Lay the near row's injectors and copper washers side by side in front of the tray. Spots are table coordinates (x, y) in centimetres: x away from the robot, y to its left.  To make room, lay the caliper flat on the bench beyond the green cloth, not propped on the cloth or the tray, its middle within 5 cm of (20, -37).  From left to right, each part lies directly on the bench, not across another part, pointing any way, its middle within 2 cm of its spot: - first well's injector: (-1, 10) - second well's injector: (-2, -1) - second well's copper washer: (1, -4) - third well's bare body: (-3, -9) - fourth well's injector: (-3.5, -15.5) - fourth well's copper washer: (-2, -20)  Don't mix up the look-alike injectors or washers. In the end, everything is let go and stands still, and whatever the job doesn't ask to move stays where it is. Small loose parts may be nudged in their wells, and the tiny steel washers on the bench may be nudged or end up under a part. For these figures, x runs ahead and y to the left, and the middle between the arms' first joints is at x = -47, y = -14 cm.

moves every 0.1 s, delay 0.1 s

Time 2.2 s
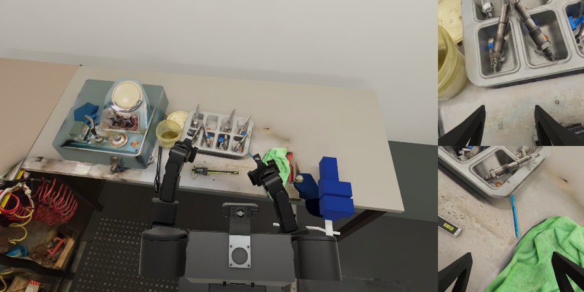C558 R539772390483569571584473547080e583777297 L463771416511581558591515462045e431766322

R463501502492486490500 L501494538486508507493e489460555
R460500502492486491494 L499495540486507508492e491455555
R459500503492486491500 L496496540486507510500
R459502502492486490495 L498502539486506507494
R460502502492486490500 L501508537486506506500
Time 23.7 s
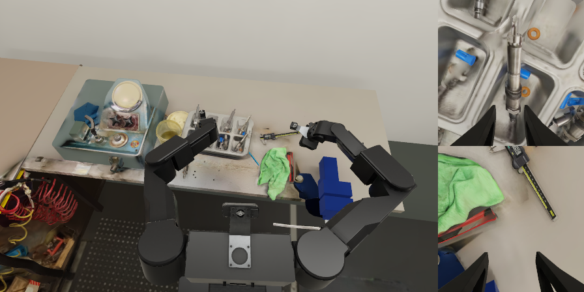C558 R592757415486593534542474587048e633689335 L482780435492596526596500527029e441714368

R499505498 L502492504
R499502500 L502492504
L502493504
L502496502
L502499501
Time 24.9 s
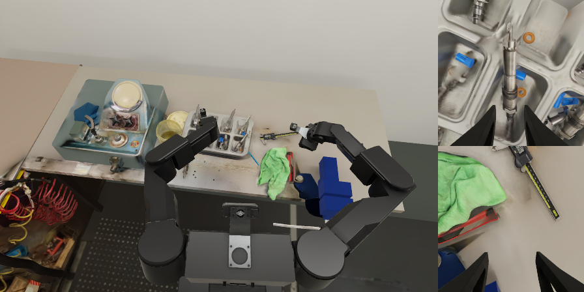C558 R592759414486593533542475587048e633689335 L483779436492596528596500526029e442714368

L498513502500499500500
L497517500
L498521498
L498525495497499500500
L498529493496499500500
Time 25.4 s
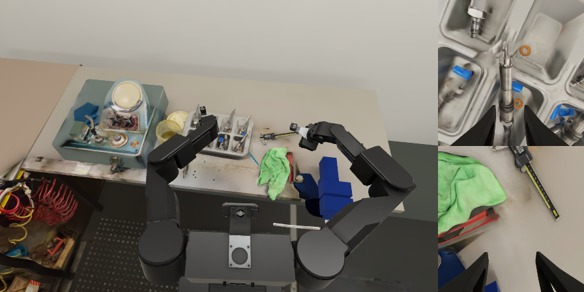C558 R592759414486593533542475587048e633689335 L482779440492595532596499527029e444714369

L498532491496499500500
L498529490496498500500
L498530487495499499500
L499529485495500499500
L498529484494499500500
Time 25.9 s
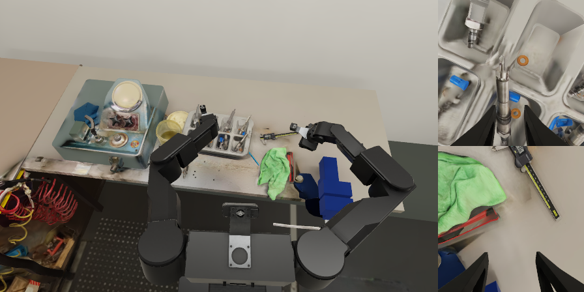C558 R592759414486593533542475587048e633689335 L482780443493594533596498527029e446714369

L499530483494499500492
L499529484495499500492
L500528483495500500485
L500528483494500500488
L500529483494500499490
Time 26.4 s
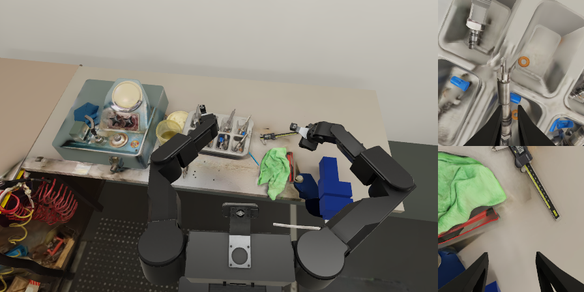C558 R592759414486593533542475587048e633689335 L482780443492594533596498527008e446714369

L500528483495500500494
L499528483495500500500
L500528483495500500500
L500528483495500500500
L500528483495500499500
L500515482495500499500
L500502481494500500500
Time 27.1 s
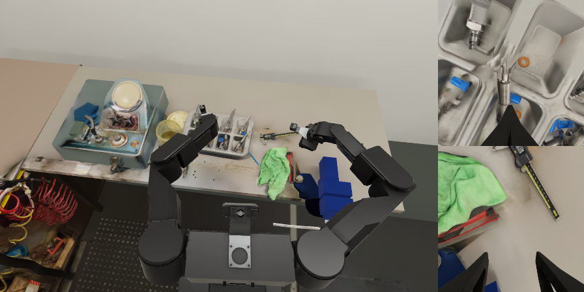C558 R592759414486593533542475587048e633689335 L482780443492594532596499529000e445714369

L502489484496502500500
L498478490
L497479498
L498487503
L498502498
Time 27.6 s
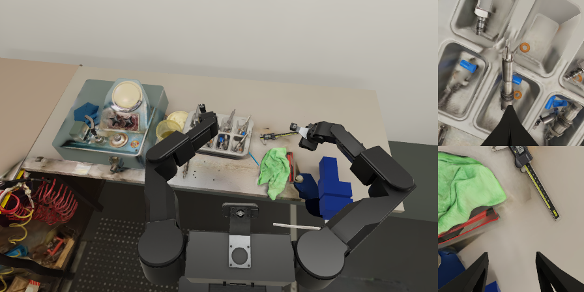C558 R592759414486593533542475587048e633689335 L483773439493596529596499528000e443711369

L498506496
L498506495
L498506495
L498506496
L498506496
L498506496
L497506496
L498506496
L498506496
L498506496
L498505496
L498505496
L498505496
L498505496
L497505496
L497505497
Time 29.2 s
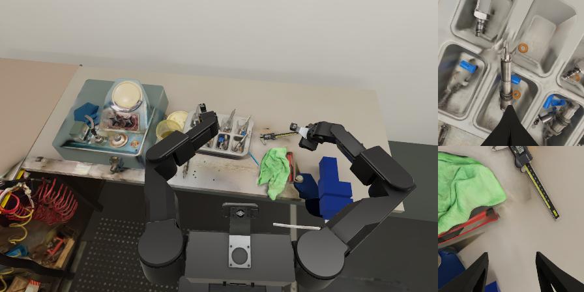C558 R592759414486593533542475587048e633689335 L483773439493595529596499527000e442710369

L497506497
L497506497
L497506497
L497506497
L497506497
L497506497
L497512493499499500527
L497517490499499500527
L499522486498500500520
L501524485497501499500
L502526484496501499500
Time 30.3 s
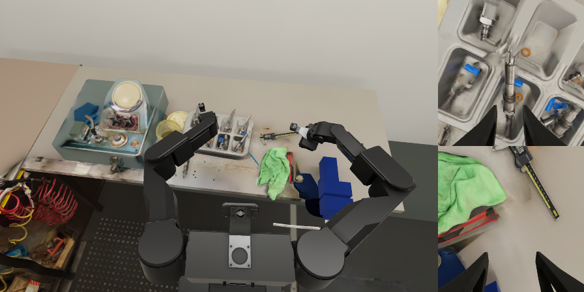C558 R592759414486593533542475587048e633689335 L482772439492594532596499528026e441710369

L501530484495500499500
L501533485495500499500
L500537485495500499500
L501540484494500499500
L500541483493499500500
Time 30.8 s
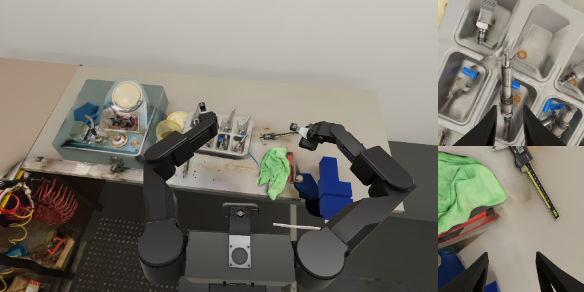C558 R592759414486593533542475587048e633689335 L482773440493594534597498526026e441711369

L498537483494498500500
L502534483494499499500
L505533482494500499500
L504533482494500499500
L505533482494500499500
L504533482494500499500
L504533482494500499500
L504533482494500499500
L504532482494500499500
L504533482494500499500
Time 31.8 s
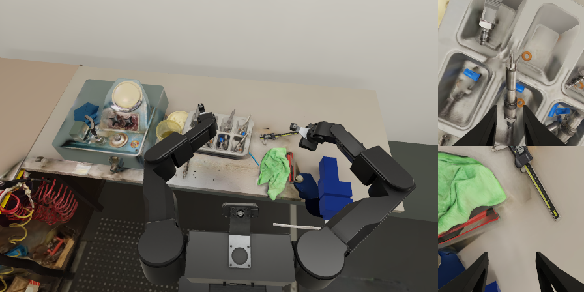C558 R592759414486593533542475587048e633689335 L481775440492594533596498527026e441712368

L503526485495500500500
L503518490496500500500
L503517491497500500500
L502516491497499500500
L502517490497500500500
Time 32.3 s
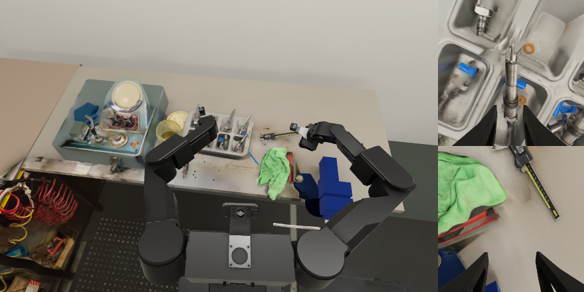C558 R592759414486593533542475587048e633689335 L481778438492595531596499528026e441714368

L502516491497500500500
L502517490497500500500
L502517491497500500500
L502517490497500500500
L502517490497500500500
L502517490497500499500
L502517490497500500500
L502517490496500500500
L502517490496500500500
L502516491497500500500
L502516491
L502516491
L502516491497500500500
L502516491497500500500
L502516491497500500500
L502518490497500500500
L503520489497500500500
L503522489497500500500
L503521489497500499500
L502520489
L502519490
L503519490497500500505
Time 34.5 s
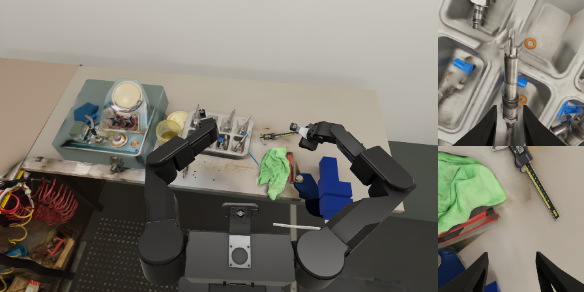C558 R592759414486593533542475587048e633689335 L482781437492595531596499527026e442716367

L503519490497500500505
L503518490
L501517490
L500515491
L500514492
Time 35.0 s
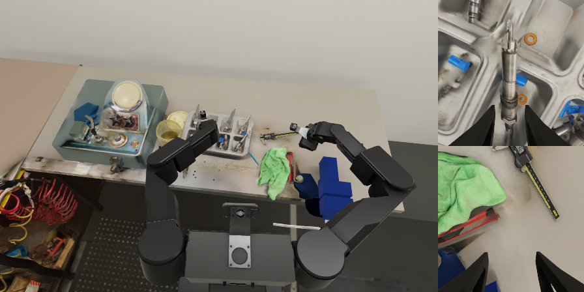C558 R592759414486593533542475587048e633689335 L483783436492595530596499527030e442717367

L500514492
L500514492
L500513492
L500514492
L500511494
L500508496
L501507496
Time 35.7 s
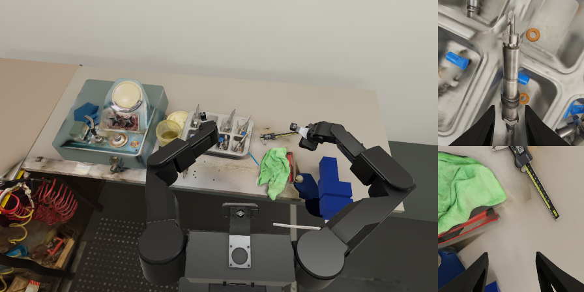C558 R592759414486593533542475587048e633689335 L482785435492595529596499527030e442718367

L501507496
L501507496
L501507496
L501507496
L501507496
L500504497
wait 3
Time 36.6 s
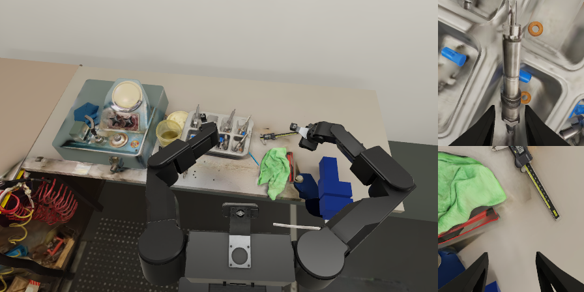C558 R592759414486593533543475587048e633689335 L483786434492596528596500527030e443719367

L499500502
L499501504
L498502505
L499502505
L499501505
L499501505
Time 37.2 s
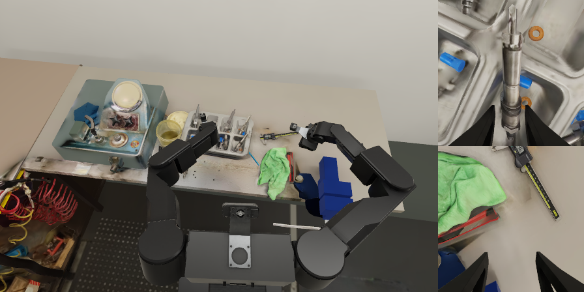C558 R592759414486593533543475587048e633689335 L482788436492596528596500527030e444719367

L498501506
L498501506
L499499504
L500498503
L501497502
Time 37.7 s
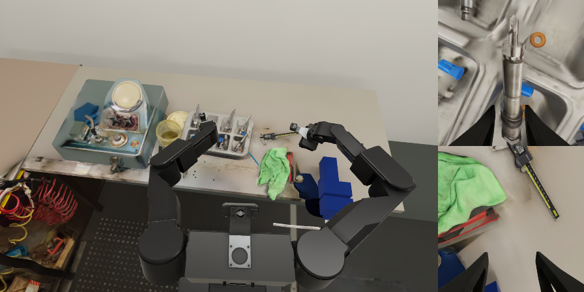C558 R592759414486593533543475587048e633689335 L482789437492596528596500527030e445719367

L501497502
L501497502
L501497502
L501497502
L501497502
L501497502
L500497502
L500497502
L500497502
L500496502
L500496502
L500497502
L500497502
L500497502
L500497501
L500496502
L500497501
L500497502
L500497502
L500497501
L500497501
L500496502
L500496502501500500492
L500497501501500500492
L501496501501500499485
L501497501500500499487
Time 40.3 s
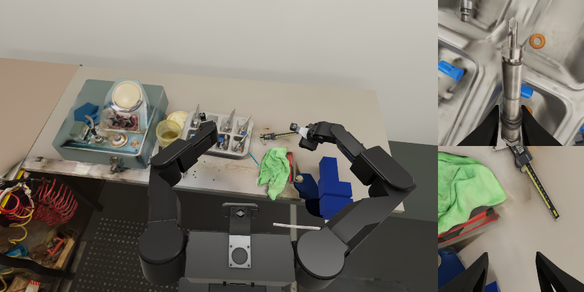C558 R592759414486593533543475587048e633689335 L482789438492596528596500528020e445719367

L499498501500500500489
L499498501500500500493
L500497501500500500493
L500492500500500500493
L500487500
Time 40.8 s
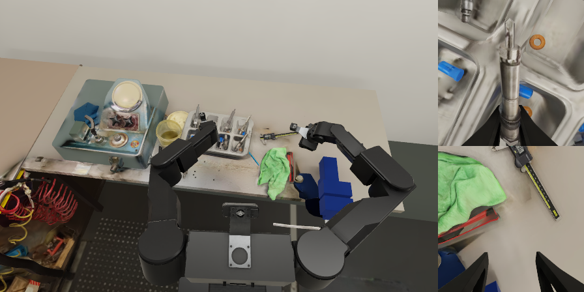C558 R592759414486593533543475587048e633689335 L482789438492596528596500528017e445719367

L500478501
L502470501
L502466500
L501463502
L500464504
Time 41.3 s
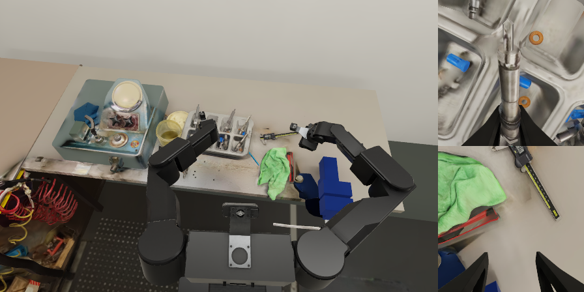C558 R592759414486593533543475587048e633689335 L482783436492596526596500529017e443717367

L499465506503502501490
L499470508503502501490
L498474509503501500490
L498476509504501500490
L498476509504501500490
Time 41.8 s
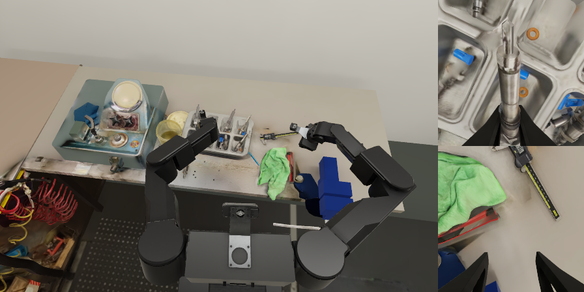C558 R592759414486593533543475587048e633689335 L482781435492596526596500528017e442715368

L498476509503501500490
L498477509503501500490
L498477509503501500490
L498477509503500500490
L498468508
L498459508502501500490
L501460493499506500490
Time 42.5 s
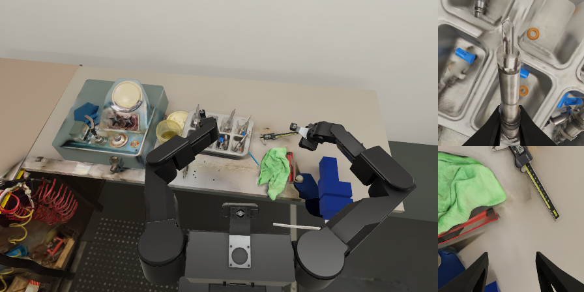C558 R592759414486593533543475587048e633689335 L482779434493597524596500529017e441714368

L502465483498510500490
L502465485499510499490
L503466486500509499490
L505468483499510499490
L506472477498512499490
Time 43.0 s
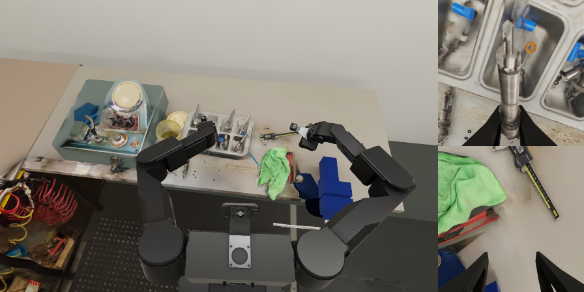C558 R592759414486593533543475587048e633689335 L483778418496599510599502515017e433711366

L502472492501508500490
L502473492501507499490
L502474484499508499490
L502476476497511499490
L501476490500508499490e491471502
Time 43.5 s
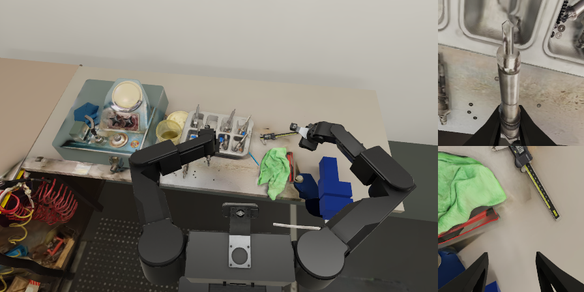C558 R592759414486593533543475587048e633689335 L485778405498600500600502503017e429710365

L502480491501507499490e494472503
L500479488500509501490
L501483479497510499490
L500483490500507500490
L499495499503504500490
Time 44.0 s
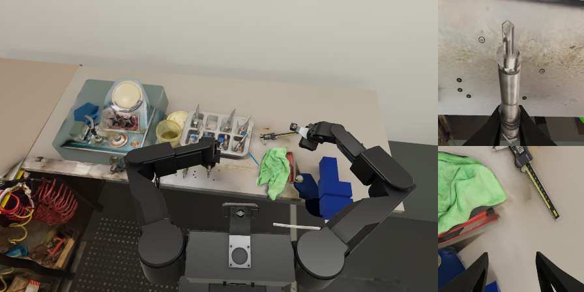C558 R592759414486593533543475587048e633689335 L486780392499599489600500491017e426708364

L498505503503503500490
L498513498e501499501
L496514496499501501490e501499501
L495514495498501502490
L496511503
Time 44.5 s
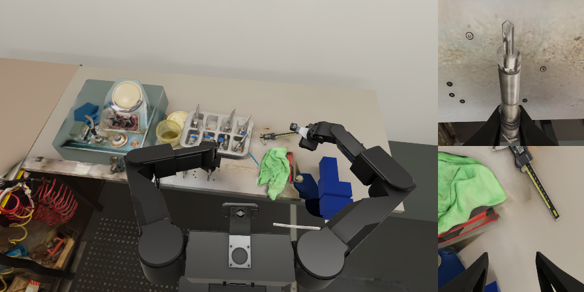C558 R592759414486593533543475587048e633689335 L486784390499600490599499486017e426708364

L497514500
L499516496
L500514495
L500512496
L499510496
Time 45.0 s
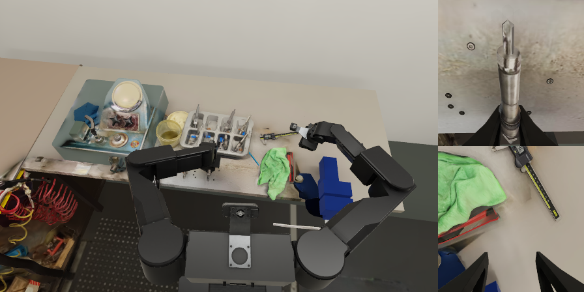C558 R592759414486593533543475587048e633689335 L486788391499600491599500487017e427710364

L498511496
L499512496
L499510496
L499508496
L499505496
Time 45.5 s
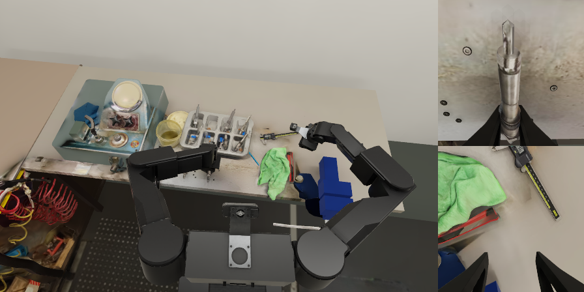C558 R592759414486593533543475587048e633689335 L486791392499600491599500487017e427712364

L499505496
L499505496
L499505496
L499505496
L499505496
L499505496
L500504496
L500502498
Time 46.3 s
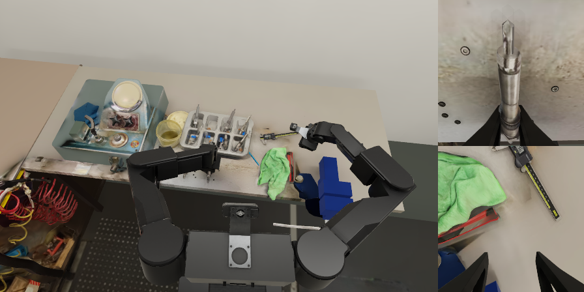C558 R592759414486593533543475587048e633689335 L486791391499600491599500487017e427712364

hold
hold
L500500499500500500514
L500500499500500500513
L500500499499500500511
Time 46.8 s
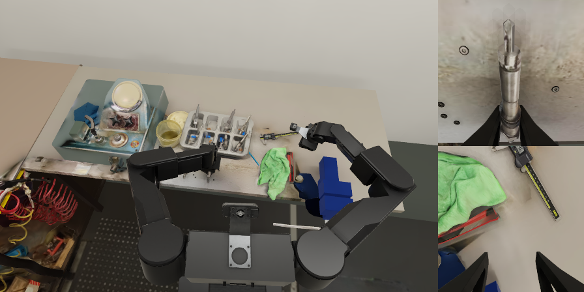C558 R592759414486593533543475587048e633689335 L486792391499600491599500487027e427713364

hold
hold
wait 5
L500490501
L500480502
L501460507
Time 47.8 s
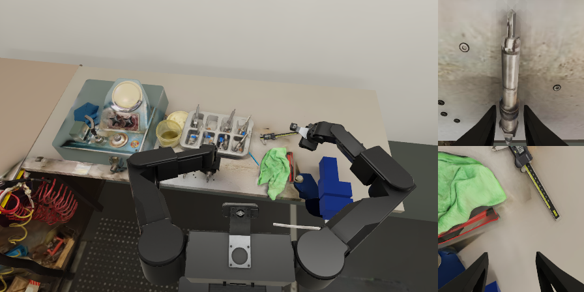C558 R592759414486593533543475587048e633689335 L485791390498599488599501488028e427711364

L502442513503501499500
L501438534508502498496
L498443552512502498500
L495456551510500499500
L494466554510498500491
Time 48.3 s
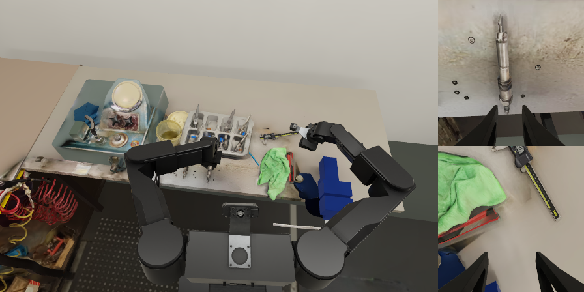C558 R592759414486593533543475587048e633689335 L486780394499599487599499484024e428704366

L497468559511499500492e514468510
L500470560511500500500e518470511
L497469548510499501500
L494471548510498501494
L494472552510500500494
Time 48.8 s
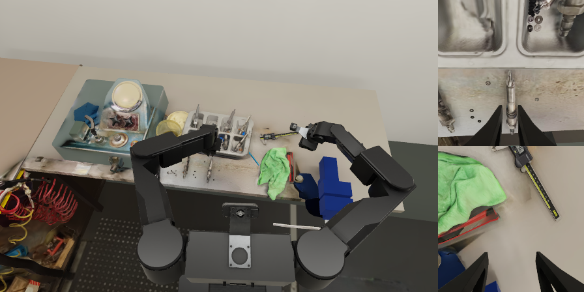C558 R592759414486593533543475587048e633689335 L487779409501600492599497483014e433701368

L495470559511499501500
L496468547510498501500
L495469548511498501500
L496470552511500500500
L496470553510499500500
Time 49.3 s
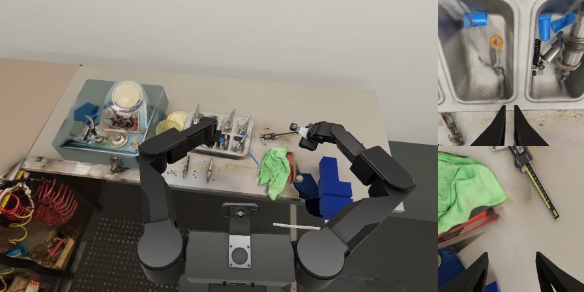C558 R592759414486593533543475587048e633689335 L487780423502600498598498481008e440702370

L496470541509498501500
L494477530508497501495
L495483523507499501495
L497487519506500500500
L500491514504500500500
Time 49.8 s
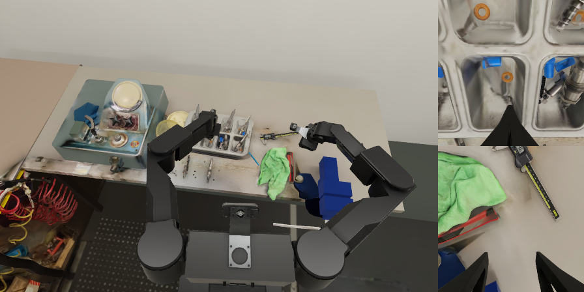C558 R592759414486593533543475587048e633689335 L487781434502600504598499482000e447702372

L499492511503500501500
L499494509503500501500
L499497507
L499497506
L499500504
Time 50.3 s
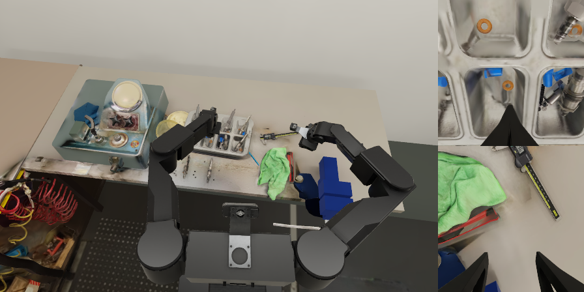C558 R592759414486593533543475587048e633689335 L487781436502600506598499482000e449702372

L500503503
L500503502
L499503500
L499503499
L499503499
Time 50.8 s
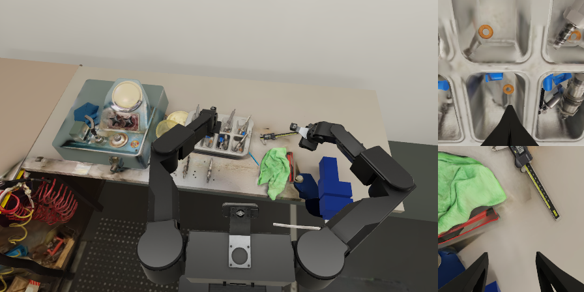C558 R592759414486593533543475587048e633689335 L487781437502600507598499483000e450702372

L499503499
L499503499
L499503499
L499503499
L499503499
L499502499
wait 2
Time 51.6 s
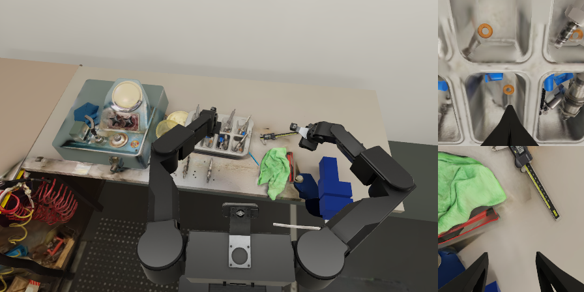C558 R592759414486593533543475587048e633689335 L487781437502600507598500482000e450703372

hold
L499508499
L498515498
L499519497
L500518498
L501509500
L500507501
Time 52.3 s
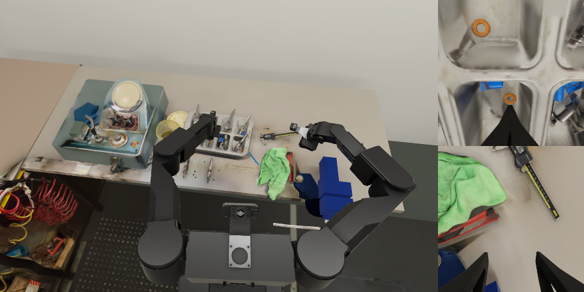C558 R592759414486593533543475587048e633689335 L487788436502600507598499482000e451706371

L499507501
L500509500
L501509499
L501508499
L500508499
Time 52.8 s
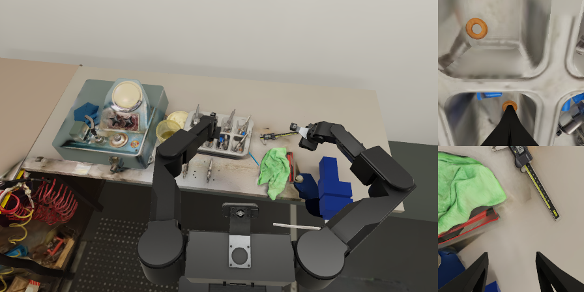C558 R592759414486593533543475587048e633689335 L487791436502600507598499482000e453708371

L499508499
L499508498
L499508497
L499508496
L500508496
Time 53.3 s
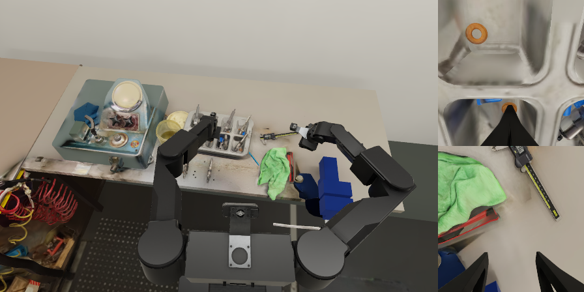C558 R592759414486593533543475587048e633689335 L487792437502600508598499482000e454709371

L500508495
L500508495
L500508495
L500508495
L497508494
L494508492
L491509491
L489509490
L487509490
L486510489
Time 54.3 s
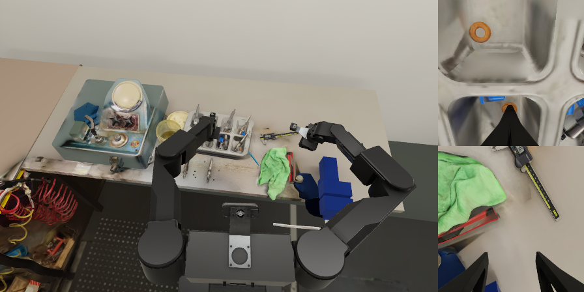C558 R592759414486593533543475587048e633689335 L485792437503600510598499482000e452709371

L489504493
L492498497
L495490501
L497482505
L498475509
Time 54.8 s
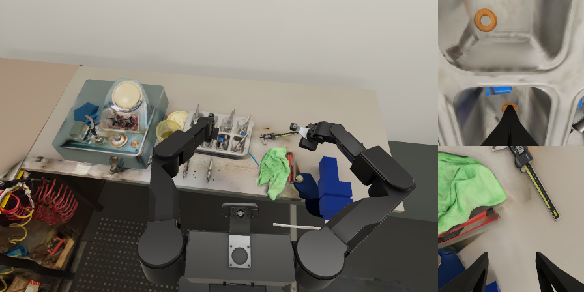C558 R592759414486593533543475587048e633689335 L484792435502600507598499482000e450709371

L499467513
L499472512502500500509
L499475513503500500509
L499478513504500500517
L498480512503500500512
